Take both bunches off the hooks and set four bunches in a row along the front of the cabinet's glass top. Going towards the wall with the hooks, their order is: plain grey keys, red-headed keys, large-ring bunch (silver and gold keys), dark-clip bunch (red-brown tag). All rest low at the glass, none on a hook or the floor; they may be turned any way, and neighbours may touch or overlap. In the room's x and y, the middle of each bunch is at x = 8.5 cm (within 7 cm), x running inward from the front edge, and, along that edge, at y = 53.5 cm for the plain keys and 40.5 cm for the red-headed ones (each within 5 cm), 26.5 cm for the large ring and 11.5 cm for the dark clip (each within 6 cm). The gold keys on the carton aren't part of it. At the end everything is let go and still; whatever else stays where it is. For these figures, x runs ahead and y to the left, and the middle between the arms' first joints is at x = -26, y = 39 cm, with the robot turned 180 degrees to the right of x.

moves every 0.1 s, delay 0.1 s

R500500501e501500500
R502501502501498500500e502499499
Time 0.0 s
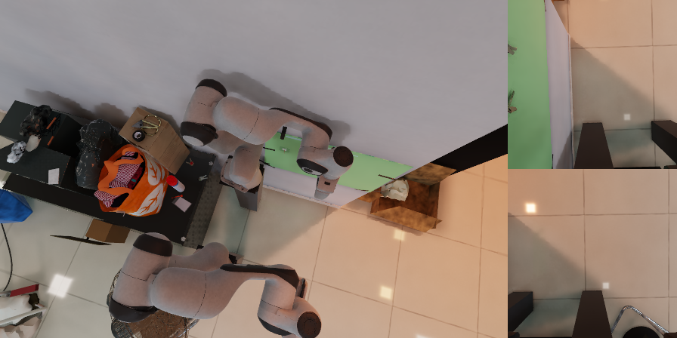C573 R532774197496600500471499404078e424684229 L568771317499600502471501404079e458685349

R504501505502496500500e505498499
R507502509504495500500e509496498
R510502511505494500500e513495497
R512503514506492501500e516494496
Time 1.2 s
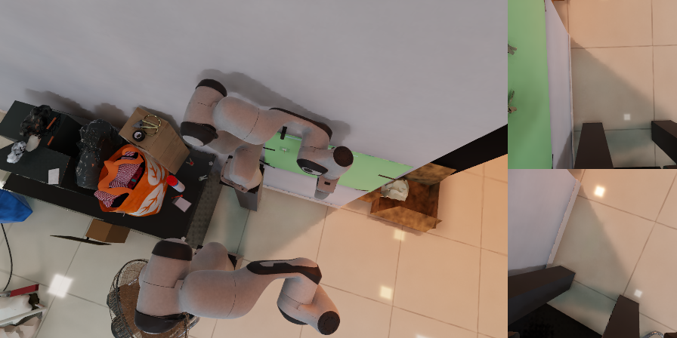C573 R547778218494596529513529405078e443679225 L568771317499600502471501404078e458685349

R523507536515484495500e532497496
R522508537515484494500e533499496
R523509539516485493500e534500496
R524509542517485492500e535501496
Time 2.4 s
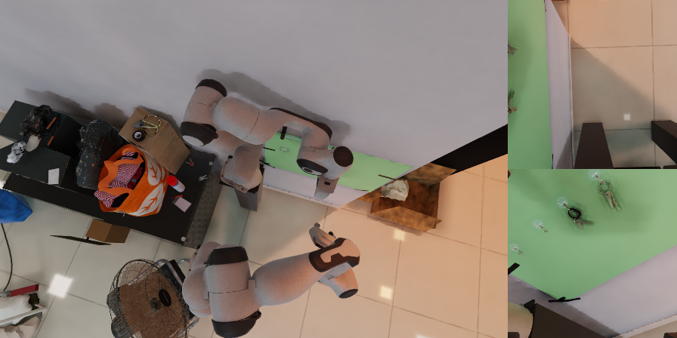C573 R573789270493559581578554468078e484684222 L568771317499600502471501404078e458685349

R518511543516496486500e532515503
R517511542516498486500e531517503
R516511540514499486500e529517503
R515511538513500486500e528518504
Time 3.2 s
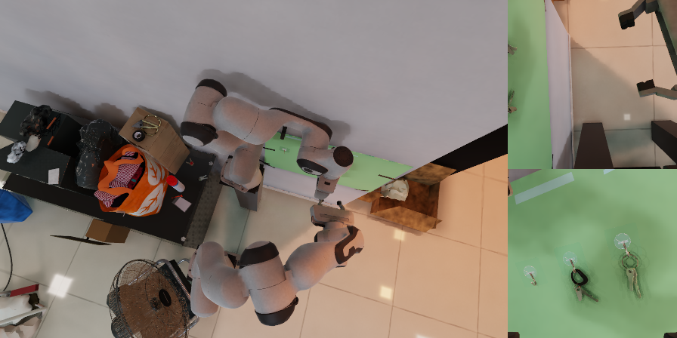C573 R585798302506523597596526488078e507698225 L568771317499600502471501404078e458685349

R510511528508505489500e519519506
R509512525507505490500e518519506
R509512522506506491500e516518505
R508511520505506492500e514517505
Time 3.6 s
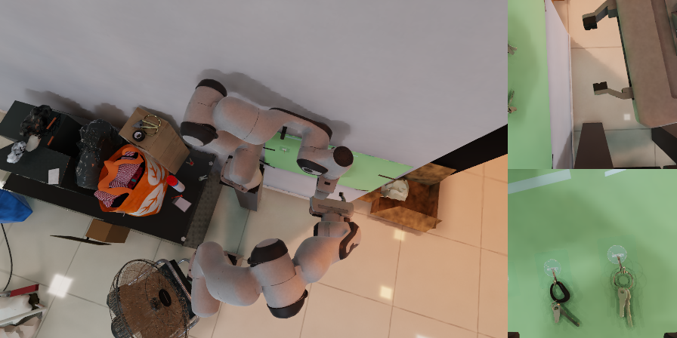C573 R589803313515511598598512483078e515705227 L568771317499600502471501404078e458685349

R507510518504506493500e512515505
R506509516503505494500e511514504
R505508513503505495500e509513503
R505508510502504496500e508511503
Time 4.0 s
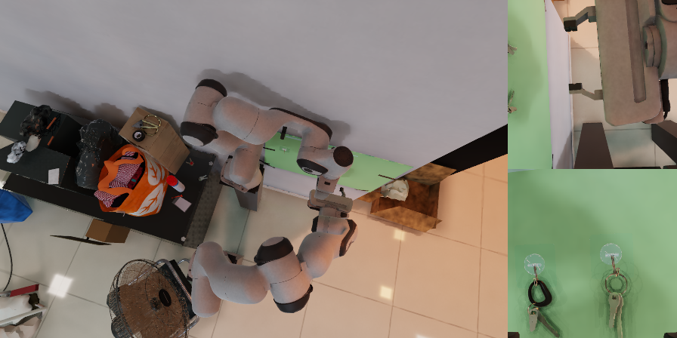C573 R591807320524503597597504476078e520711229 L568771317499600502471501404078e458685349

R504506508502504497500e506509503
R503504507501503498500e504506502
R501502504e502504501
R501501502e501502501
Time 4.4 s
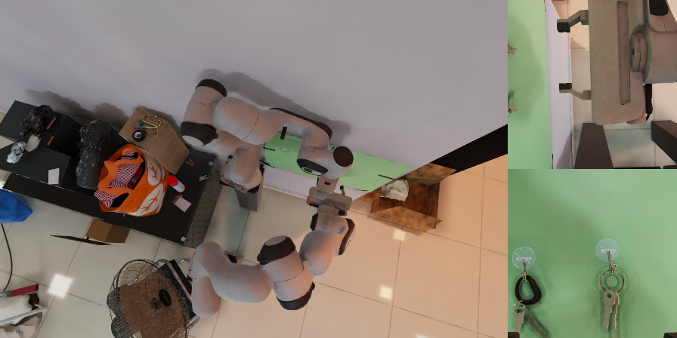C573 R592809323528500596596501472078e522714229 L568771317499600502471501404078e458685349

hold
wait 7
R508495511500500500495
R516490522500500500495
R521488529500500500495
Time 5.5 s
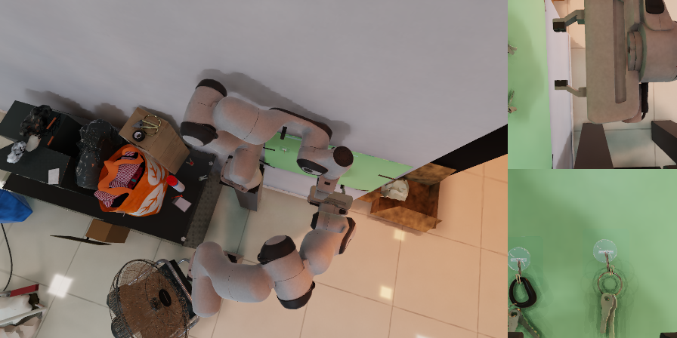C573 R595807326529500596596500471072e522715231 L568771317499600502471501404078e458685349

R517491525500500500495
R511496513500500500495
R508498511500500500495
R506498512500500500495
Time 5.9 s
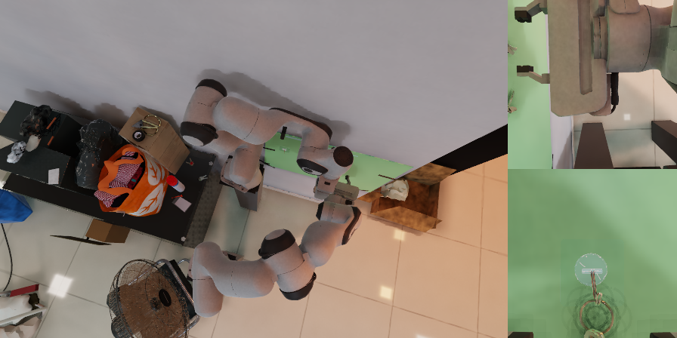C573 R601804334529500596596500471062e523718235 L568771317499600502471501404078e458685349

R505498515500499501495
R504499511500500501496
R504500507500500500495
R503500506
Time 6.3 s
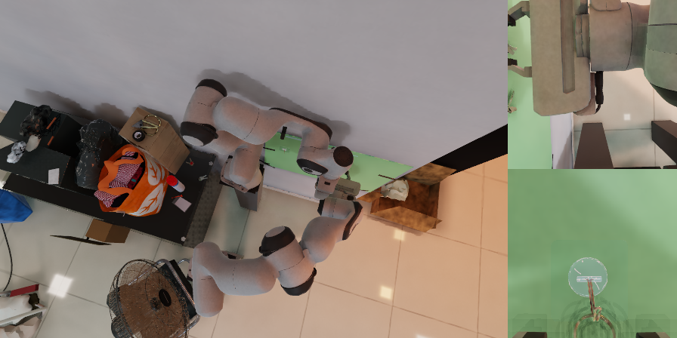C573 R603804339528500596596500472046e524720238 L568771317499600502471501404078e458685349

R502500507500500500505
R502500507500500500495
R502500506
R502500506
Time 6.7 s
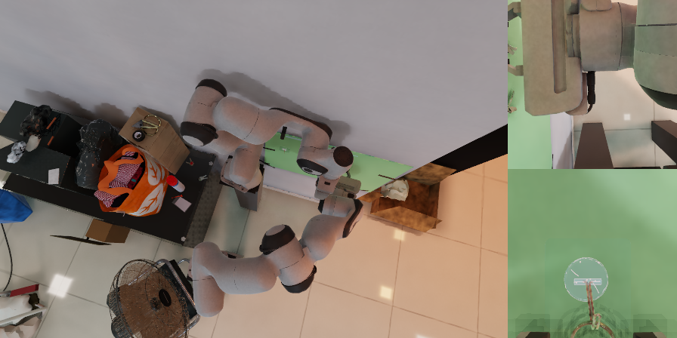C573 R604804342529500596596500471046e524722239 L568771317499600502471501404078e458685349

R502500503500500500495
R501499501500500500495
R500499499500500501495
R500500499500500501495
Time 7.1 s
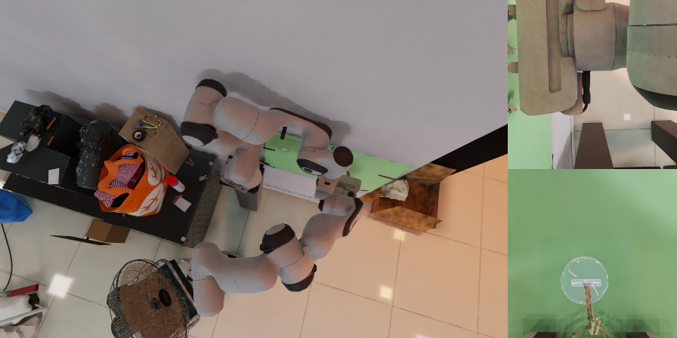C573 R604804343529500596596500471039e525723240 L568771317499600502471501404078e458685349

R500500500500500500495
R500499500500500500495
R500499500500500500495
R500499500500500500495
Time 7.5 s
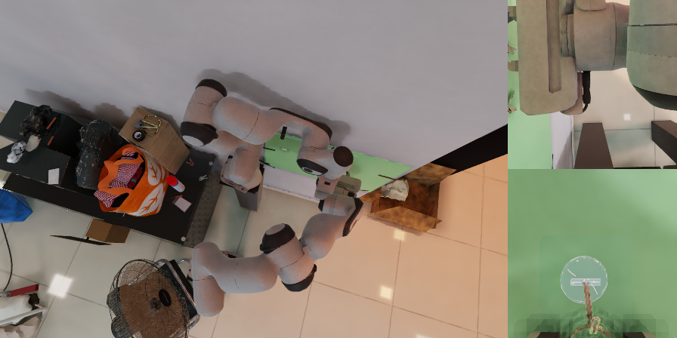C573 R604804343529500596596500471030e525723240 L568771317499600502471501404078e458685349

R500500500500500500495
R500500500500500500495
R500500500500500500495
R500500500500500500508
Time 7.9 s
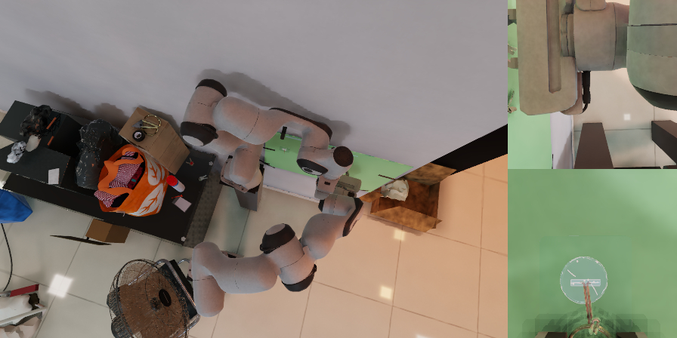C573 R604804343529500596596500471026e525723240 L568771317499600502471501404078e458685349

hold
hold
hold
R499495499
R499491498
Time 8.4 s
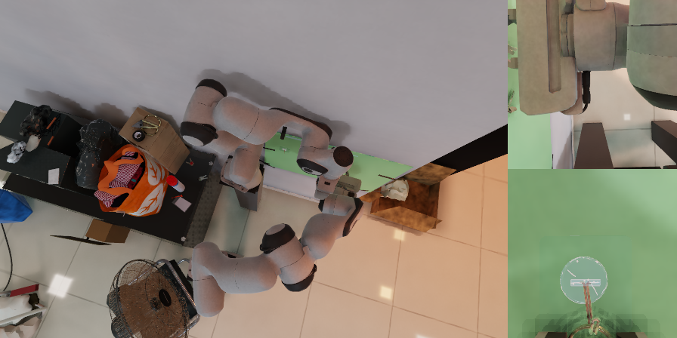C573 R604804343529500596596500471026e524722240 L568771317499600502471501404078e458685349

R499489497
R499491496
R497496492
R495498487
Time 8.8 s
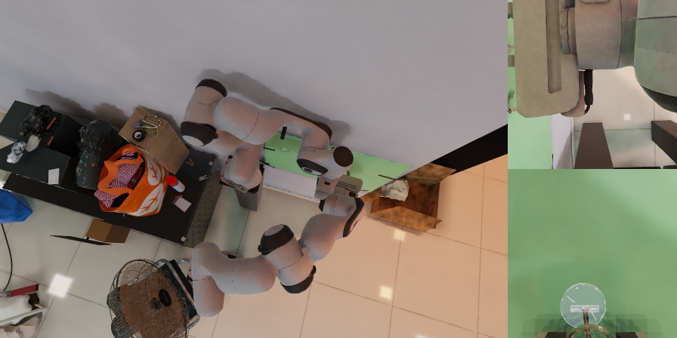C573 R604800342529500596596500471026e523719238 L568771317499600502471501404078e458685349

R492499477
R491499470
R483506470496497501500
R476512475492495502500
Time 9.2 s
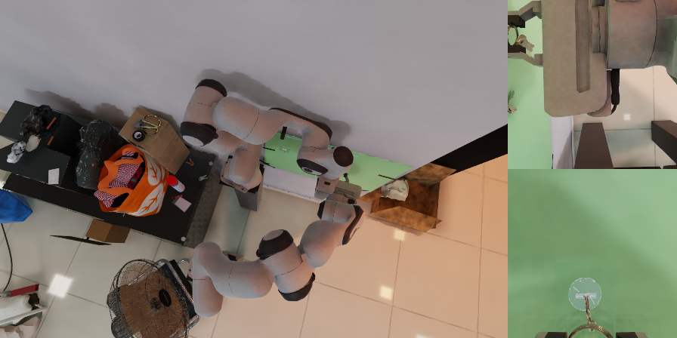C573 R601800332529501596596500471026e521715234 L568771317499600502471501404078e458685349

R473514481490494503500
R474512480490495503500
R475513477490495503500
R475514477490494503500
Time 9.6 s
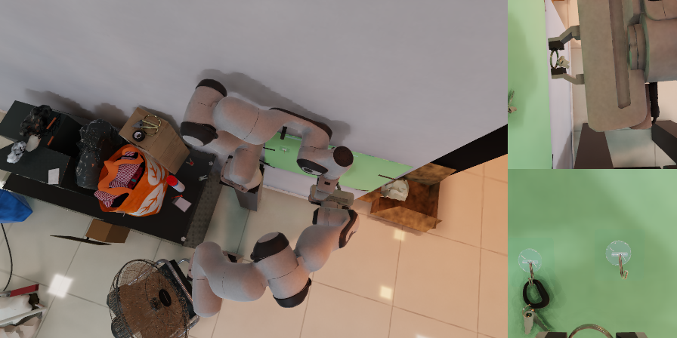C573 R590806324521516596598501478026e517708232 L568771317499600502471501404078e458685349

R475514478490494503500
R476513479490495503500
R475513478490495503500
R475513478490495504500
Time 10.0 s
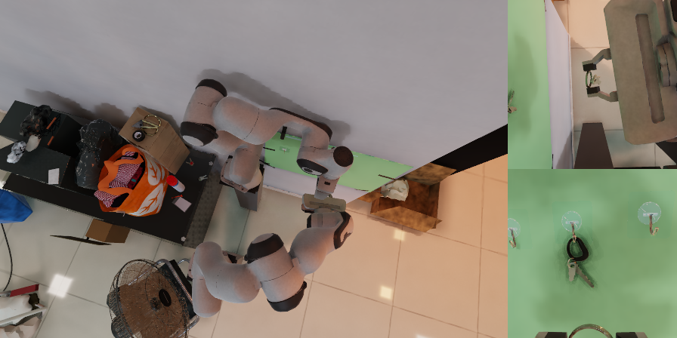C573 R580812315513530594599502486026e512703231 L568771317499600502471501404078e458685349

R475514477490494504500
R475513478490494503500
R475513479490495503500
R474512479489495503500
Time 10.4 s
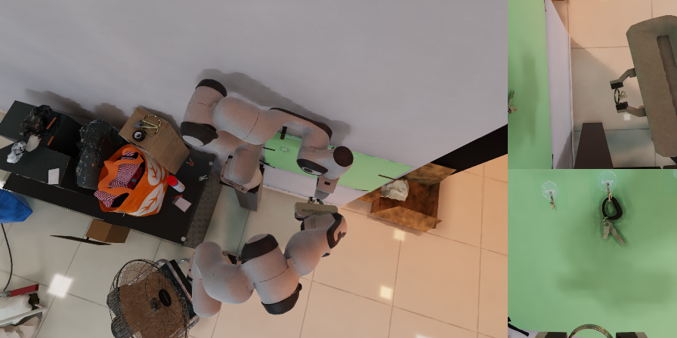C573 R570818306504544590600506493026e508699230 L568771317499600502471501404078e458685349

R473513480489495503500
R474512480490495503500
R473512480490494503500
R473511480489494503500
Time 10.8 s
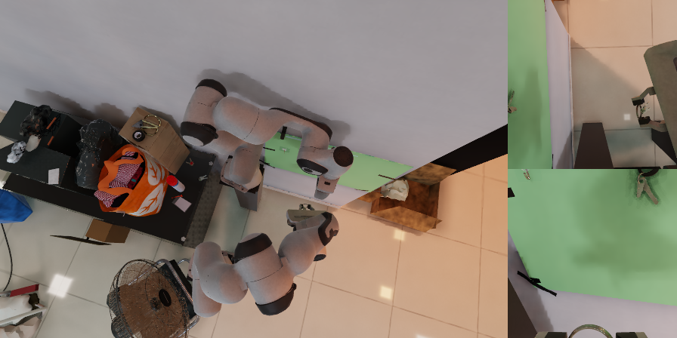C573 R558823297496557582600509499026e504695231 L568771317499600502471501404078e458685349

R472510482488495503500
R470510483488495503500
R470510483489494503500
R471509483489494503500
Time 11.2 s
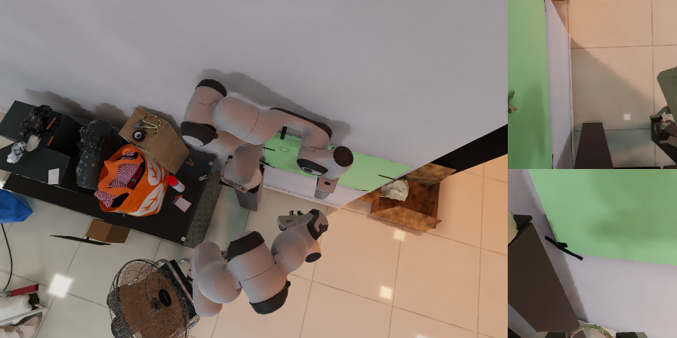C573 R546828290487570571599514505026e499692232 L568771317499600502471501404078e458685349

R470508484488495503500
R468508485488495503500
R468508487488495502500
R469508486488495503500
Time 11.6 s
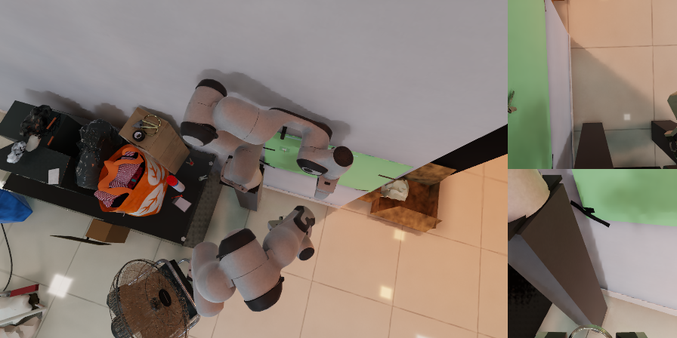C573 R533832283479580557598519510026e494690234 L568771317499600502471501404078e458685349

R469509487488495503500
R469509489488494502500
R469509489488494502500
R468509490488495502500
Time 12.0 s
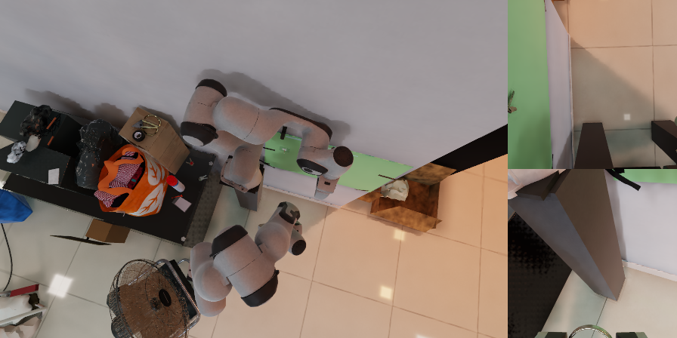C573 R520836278472587541596525514026e490688237 L568771317499600502471501404078e458685349

R469509490488495502500
R468510491488495502500
R469511491488495502500
R469512492488494502500
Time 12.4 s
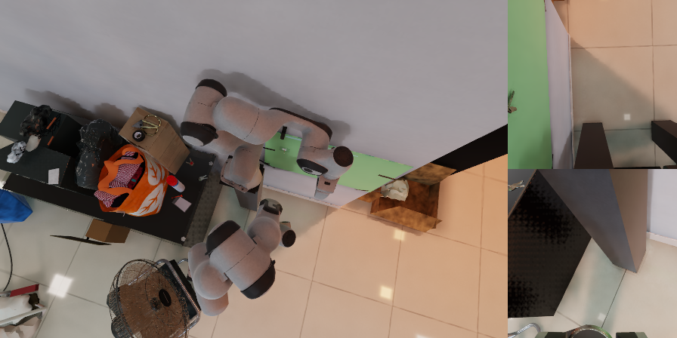C573 R506840274466591523594530516026e488688241 L568771317499600502471501404078e458685349

R469512492487494502500
R470512493487495502500
R470512495488495501500
R469512497489494500500
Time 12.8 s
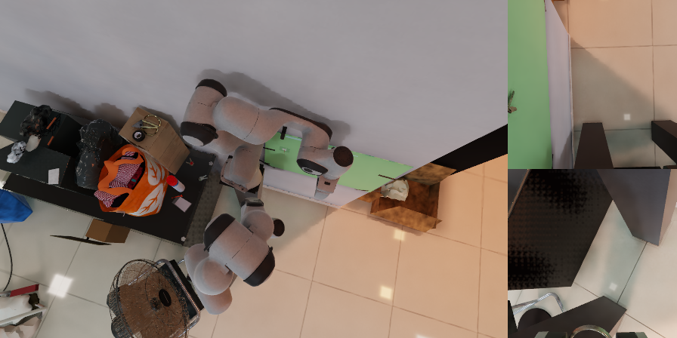C573 R493845271462593504591536518026e487690247 L568771317499600502471501404078e458685349

R469512497489494500500
R468511500490494499500
R469511503491494498500
R469510504492494498500
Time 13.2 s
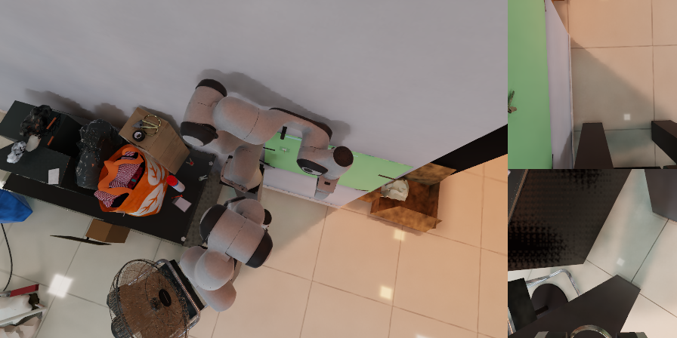C573 R479849271463592487590539520026e484693257 L568771317499600502471501404078e458685349

R469509507492494498500
R470509511494494497500
R470509512494494496500
R470509513495494495500e469508523
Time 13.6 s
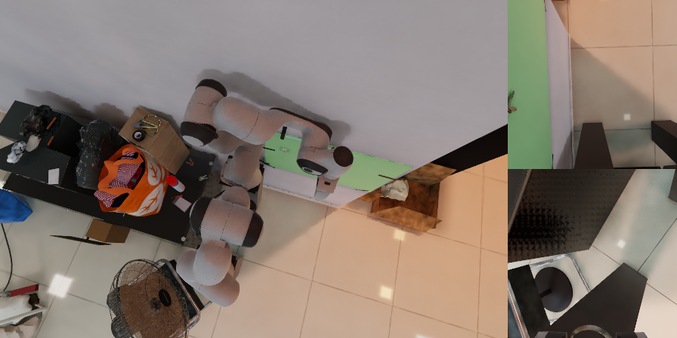C573 R466853274468591475589538525026e476696266 L568771317499600502471501404078e458685349

R472508515496494495500
R472508517497494495500
R472509515498494495500
R473510516499493495500
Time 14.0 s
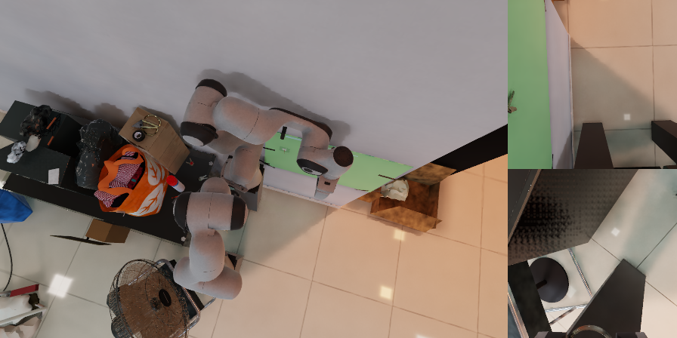C573 R453856281477592468589534531026e463699274 L568771317499600502471501404078e458685349

R473510516499494495500
R473511517500494494500
R473512517501494493500e460512508
R474513517502494493500e459512506
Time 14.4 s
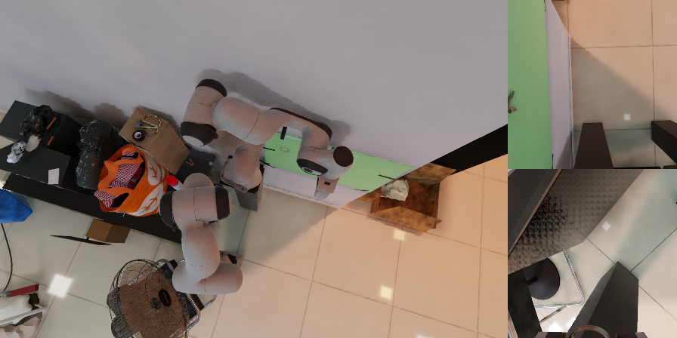C573 R442860287487593466588527540026e450703278 L568771317499600502471501404078e458685349

R474514516503494493500
R475514517504494493500
R478514516504494494500
R486509511503496496500
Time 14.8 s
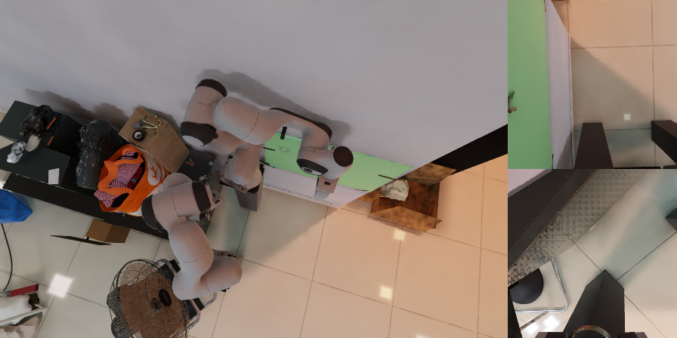C573 R430865294498595470586517549026e435708280 L568771317499600502471501404078e458685349

R491507510503497498500
R494506511503496499500
R490507511503496499500
R491507508503497498500
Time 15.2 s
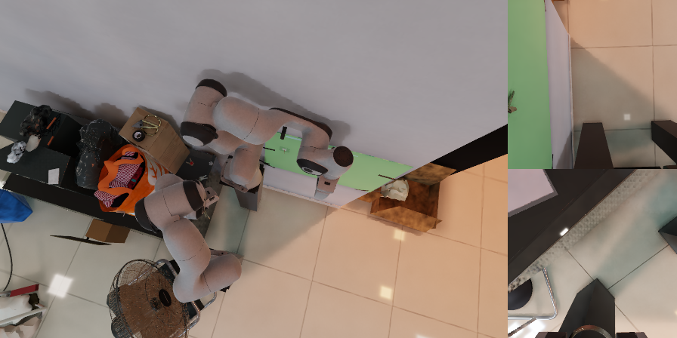C573 R425867299502597475583512554026e429711280 L568771317499600502471501404078e458685349

R494505506502497498500
R496504506501497499500
R496504506501498499500
R496503506502498499500
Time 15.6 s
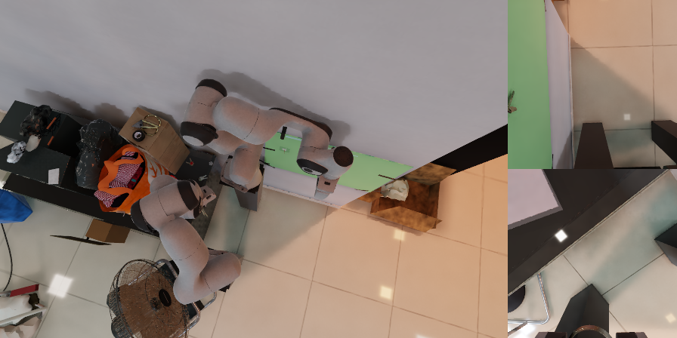C573 R422869301504597478581510558026e425713280 L568771317499600502471501404078e458685349

R495503505
R495503504501499499500
R499503503
R501502501
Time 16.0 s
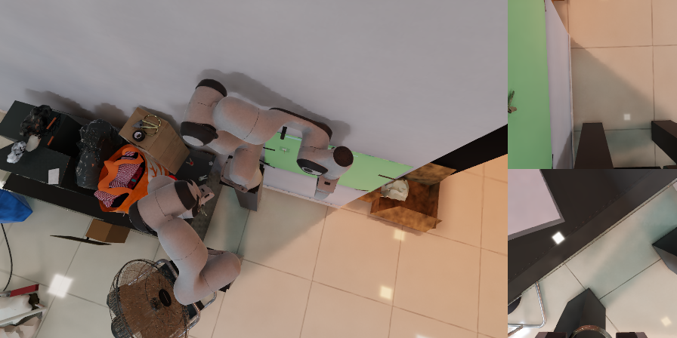C573 R420870303505598480580508559026e423714280 L568771317499600502471501404078e458685349

hold
hold
hold
R494503512504494503500
R487506524507489506500
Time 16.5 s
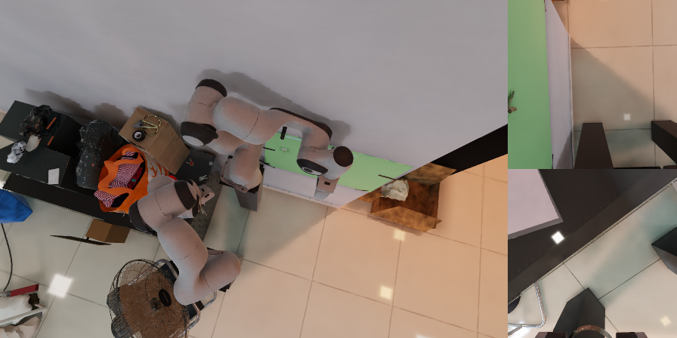C573 R420870304506598481579508561026e423715281 L568771317499600502471501404078e458685349

R484509530508487508500
R486510529507487508500
R484508529508488509500
R483508527508487509500
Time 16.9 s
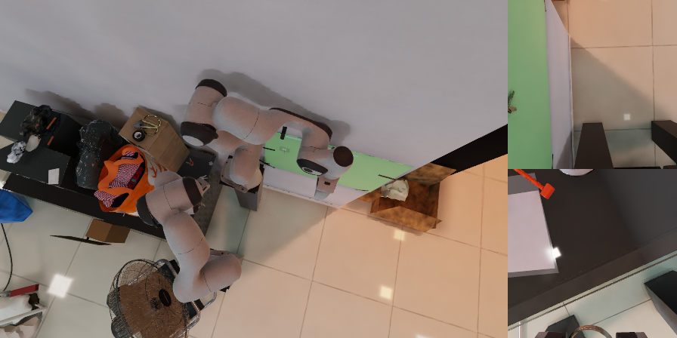C573 R414873315498600492565507575026e427720286 L568771317499600502471501404078e458685349

R484508527508487508500
R485508528508488508500
R483508529508487508500
R483508528508487509500
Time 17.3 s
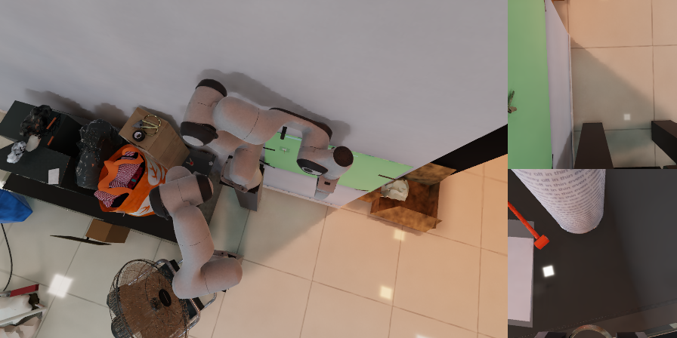C573 R407876327487599503549504587026e435727292 L568771317499600502471501404078e458685349

R486514523506491507500
R488517516504494505500
R493513508502496502500
R494511504
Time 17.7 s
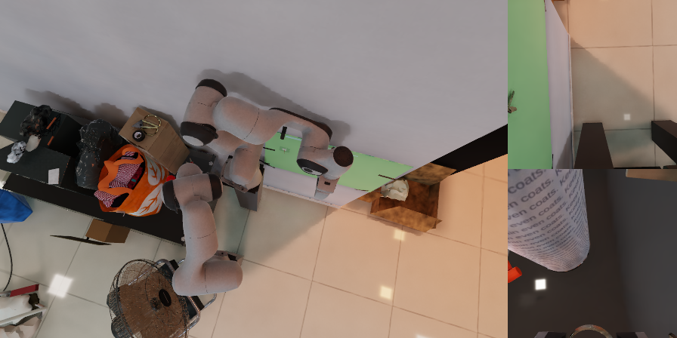C573 R402882335478597508537501593026e441736297 L568771317499600502471501404078e458685349

R497510502
R496514502
R497511502
R499507502
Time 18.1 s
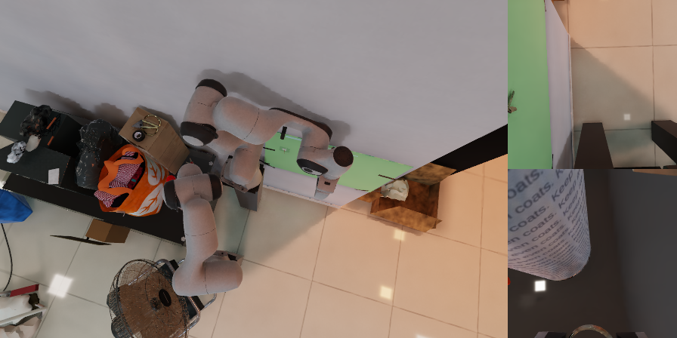C573 R400886336478597508536501593026e440741298 L568771317499600502471501404078e458685349

R500506501
R501508501
R500506501
R500504501
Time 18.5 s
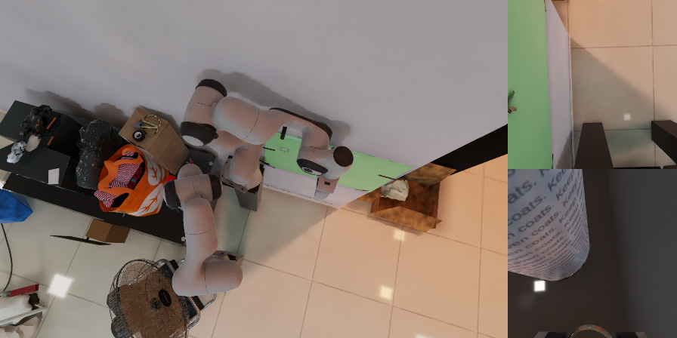C573 R400889336478597508537501593026e439743299 L568771317499600502471501404078e458685349

R500504501
R500505501
R500504501
R500502500501500500520
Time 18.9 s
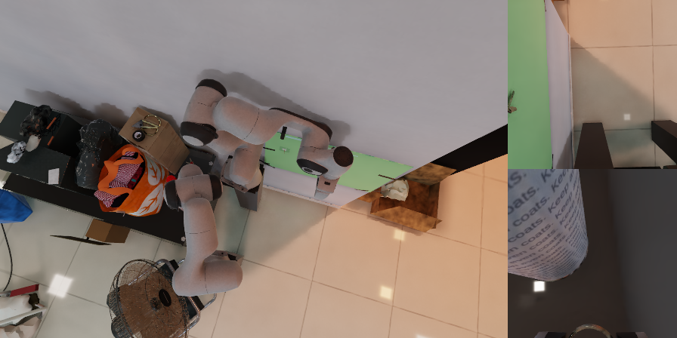C573 R400891336478597508537501593026e439745299 L568771317499600502471501404078e458685349

R500501500501500500520
R500501500501500500513
hold
hold
